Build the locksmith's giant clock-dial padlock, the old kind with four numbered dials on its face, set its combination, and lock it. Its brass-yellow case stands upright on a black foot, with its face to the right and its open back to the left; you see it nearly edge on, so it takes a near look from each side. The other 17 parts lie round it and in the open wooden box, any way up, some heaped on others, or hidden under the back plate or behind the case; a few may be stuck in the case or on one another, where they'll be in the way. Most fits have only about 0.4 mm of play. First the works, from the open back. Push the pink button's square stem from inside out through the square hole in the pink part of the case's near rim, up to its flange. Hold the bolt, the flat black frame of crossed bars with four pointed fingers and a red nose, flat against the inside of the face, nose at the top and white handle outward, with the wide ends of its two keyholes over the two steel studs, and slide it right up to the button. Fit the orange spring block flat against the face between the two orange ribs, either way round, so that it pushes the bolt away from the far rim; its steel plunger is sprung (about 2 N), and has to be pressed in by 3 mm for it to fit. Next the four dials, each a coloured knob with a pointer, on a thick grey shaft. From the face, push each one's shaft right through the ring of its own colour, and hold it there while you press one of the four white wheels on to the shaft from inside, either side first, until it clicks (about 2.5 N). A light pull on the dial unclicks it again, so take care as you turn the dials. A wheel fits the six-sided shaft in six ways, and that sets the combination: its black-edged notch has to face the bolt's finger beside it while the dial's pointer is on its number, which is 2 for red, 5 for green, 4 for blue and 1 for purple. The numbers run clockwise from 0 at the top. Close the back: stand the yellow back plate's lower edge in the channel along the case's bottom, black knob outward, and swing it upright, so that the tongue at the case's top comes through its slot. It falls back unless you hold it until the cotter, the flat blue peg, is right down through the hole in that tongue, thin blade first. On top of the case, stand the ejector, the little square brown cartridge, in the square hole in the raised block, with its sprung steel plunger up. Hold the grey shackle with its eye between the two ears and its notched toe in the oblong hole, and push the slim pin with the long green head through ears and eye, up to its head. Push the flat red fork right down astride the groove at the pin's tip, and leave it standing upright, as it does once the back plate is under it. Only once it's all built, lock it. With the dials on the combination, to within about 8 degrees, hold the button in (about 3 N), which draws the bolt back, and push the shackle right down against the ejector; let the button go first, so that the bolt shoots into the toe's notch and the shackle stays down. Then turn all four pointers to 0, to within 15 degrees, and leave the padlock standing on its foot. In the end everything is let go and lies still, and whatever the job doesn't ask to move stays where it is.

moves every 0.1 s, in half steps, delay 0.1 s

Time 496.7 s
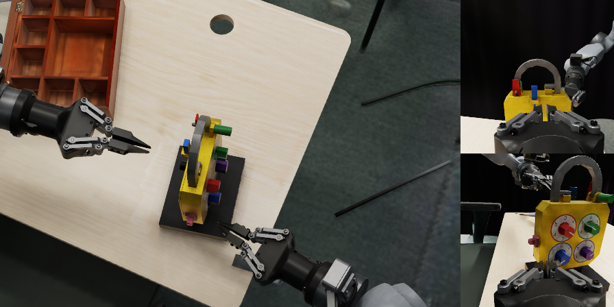C567 R496737317421527555555493583015e608695205 L472711336595519477477497403017e374649280

R511510524500496492508 L482514507500500500513e504522498
R511510522500498492500 L484514507e504522496
R509508520498498494500 L486512507
R507506516498498496500 L486512505
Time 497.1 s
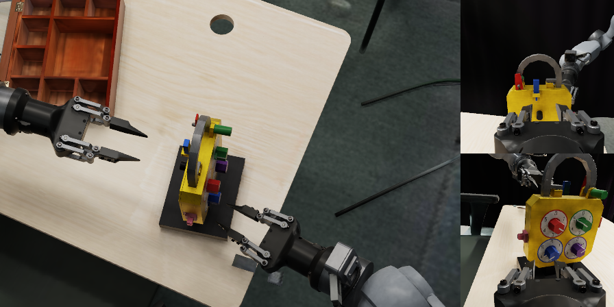C567 R498739321421531553553490584032e608694209 L469713338595519477477497403040e375652280

R509506518500498496500 L488510503
R505504512 L492508502
R505504512500500496500 L492506502
R502504510500498496500 L492506502
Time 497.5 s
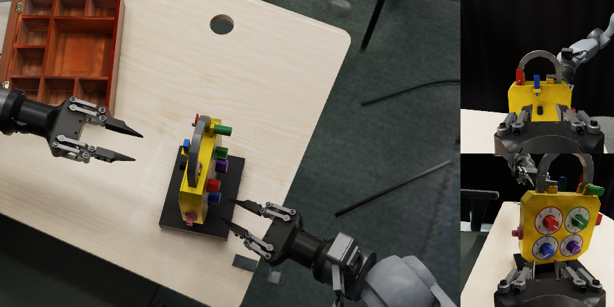C567 R500740323421533552552490585032e608694212 L467714338595520477477497403040e375653280

R503504512500498496500 L492506504
R505504514 L492506504
R505504512500498496500 L492506504
R505504512 L492506502
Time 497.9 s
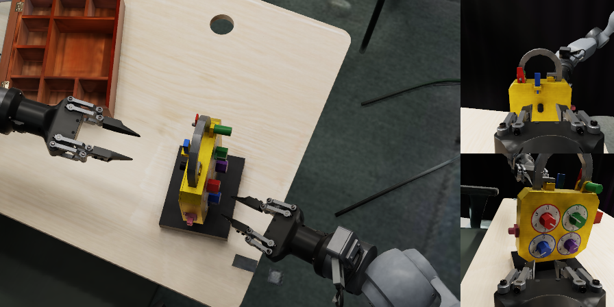C567 R500741325421535551550489586032e608694214 L466715339595519477477497403040e376654280

R503504512500500496500 L492506502
R502506510 L492508502
R502502510500498496500 L492506502
R505504512 L492506502
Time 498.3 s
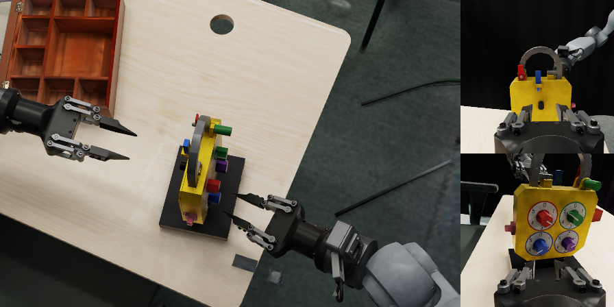C567 R501742326422537550549488586032e608693215 L465716340595520477477497403040e376655280

R502500510 L496504502
R498502508
R494502508
R494502508500500498500
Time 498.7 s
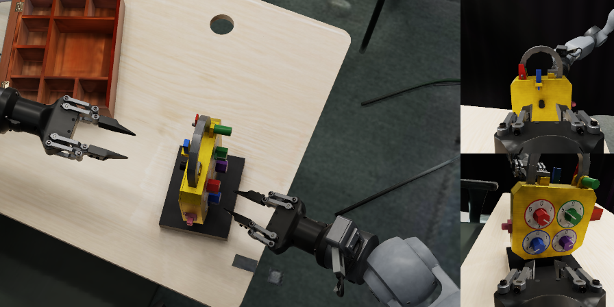C567 R501742328422538549549488586032e607693217 L464716340595519477477497403040e376656280

R498500506
R500498504
hold
hold
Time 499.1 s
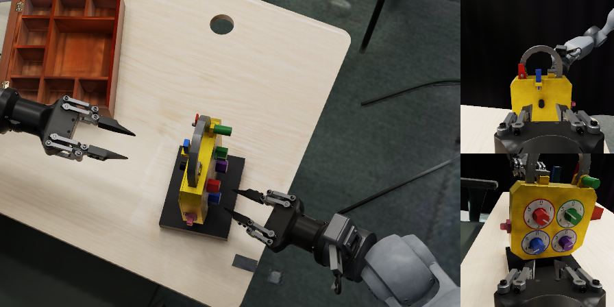C567 R501742328422539549549488587032e607693218 L464717340595519477477497403040e376656280

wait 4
R498498502
R496496502
R492496502
R488498503
R488500503
R486502503
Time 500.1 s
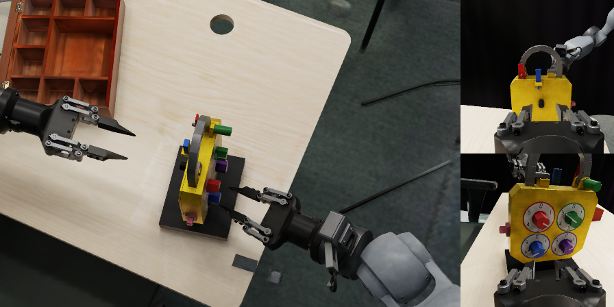C567 R499742329422539549549488586032e606694219 L464717340595520477477497403040e376656280

R486502503
R490502500
R492502502
R492502502
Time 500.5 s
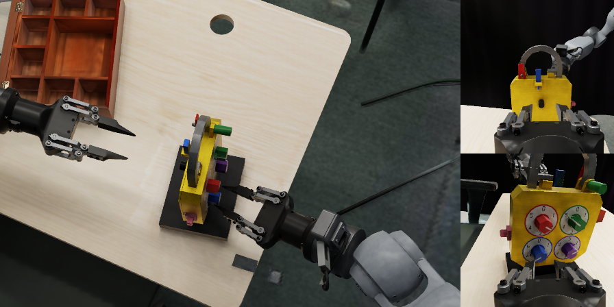C567 R497742329422539549549488586032e605695220 L464717340595520477477497403040e376656280

R492502500
R496502500
R498498498
R498494496
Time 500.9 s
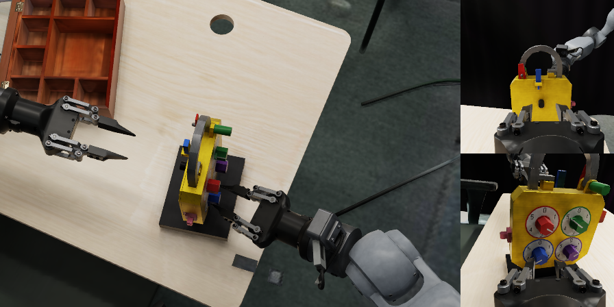C567 R495742330422539549549488586032e605695220 L464717340595520477477497403040e376656280

R498492496
R500490494
R500490494
R500490496
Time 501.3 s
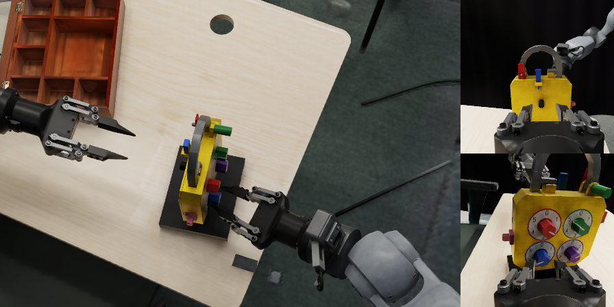C567 R495740329422539549549487587032e605695220 L464717340595520477477497403040e376656280

R500490498
R500488498
R500488498
R500486498
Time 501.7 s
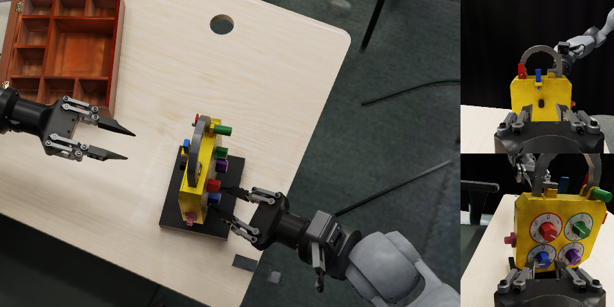C567 R495739328422539549548487587032e605694220 L464717340595520477477497403040e376656280

R500484500
R500484500
R500484502
R500484504
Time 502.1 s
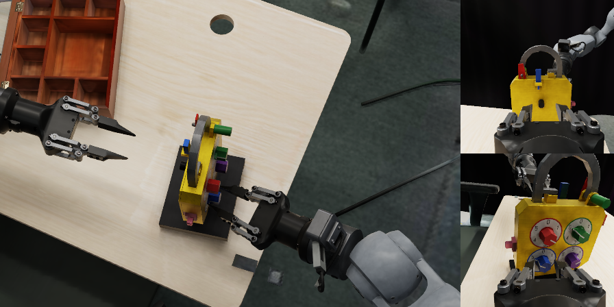C567 R495737328422539549549488587032e606694220 L464717340595520477477497403040e376656280

R502484508
R502486508
R502490508
R502494508
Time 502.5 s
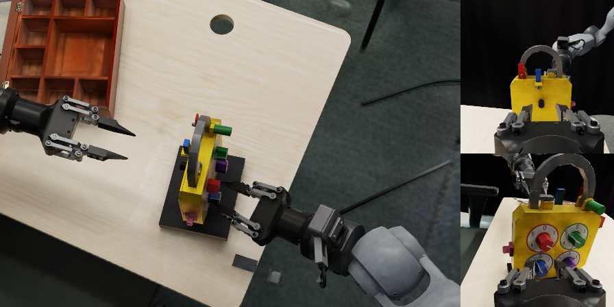C567 R495735329422539549549487587032e606693220 L464717340595520477477497403040e376656280

R502496510
R502498510
R502498510
R500500500
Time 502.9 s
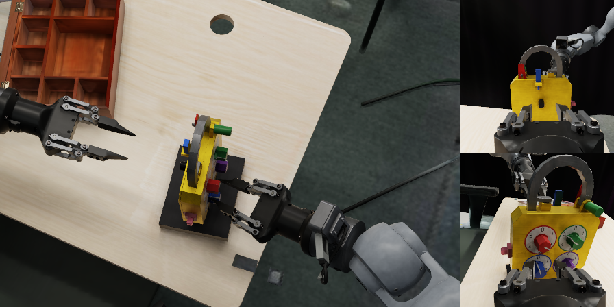C567 R495734330422539549548488587032e606693221 L464717340595520477477497403040e376656280

hold
hold
hold
hold
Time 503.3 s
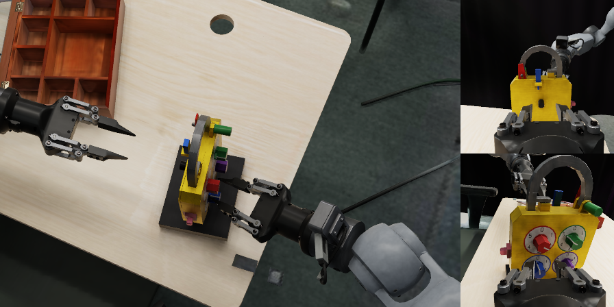C567 R495734330422539549549487586032e606693221 L464717340595520477477497403040e376656280

R502500498498498500500
R502500496
hold
hold
R504500502
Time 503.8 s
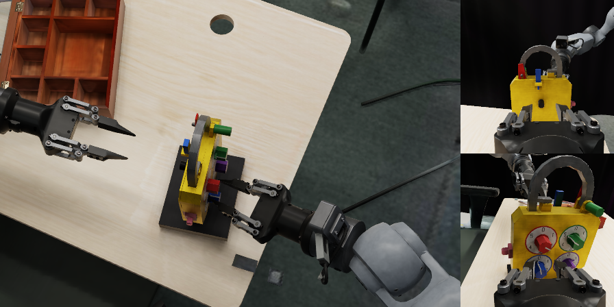C567 R495734329422539548548488587032e606693221 L464717340595520477477497403040e376656280

R504500506
R504498508
R502498510
R500498508
R502498506
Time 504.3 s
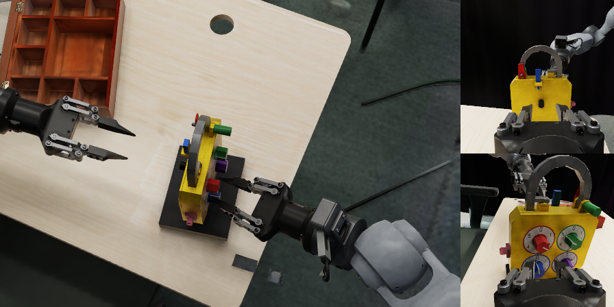C567 R495734330422539548548488587032e606693222 L464717340595520477477497403040e376656280

R502500504
hold
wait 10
R500498494
R502498490
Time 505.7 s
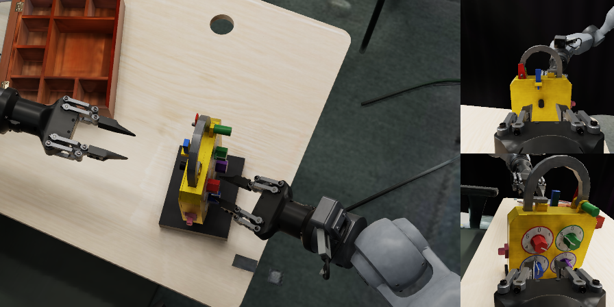C567 R496734331422539548548488587032e606693222 L464717340595520477477497403040e376656280

R503498488
R506498492
R520498493
R532498491
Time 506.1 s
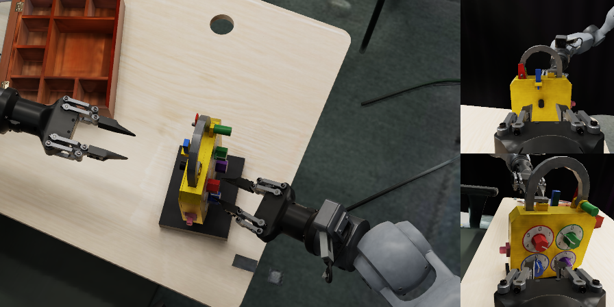C567 R497734330422539549548488587032e607692221 L464717340595520477477497403040e376656280

R530494499
R520488505
R515476525
R518470541
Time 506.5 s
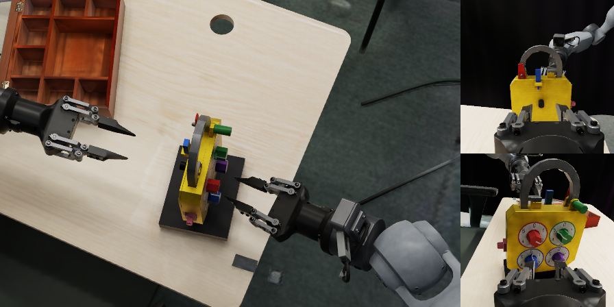C567 R503732331422540548548489587032e609690221 L464717340595520477477497403040e376656280

R510464550
R504468546
R497480530
R493488516
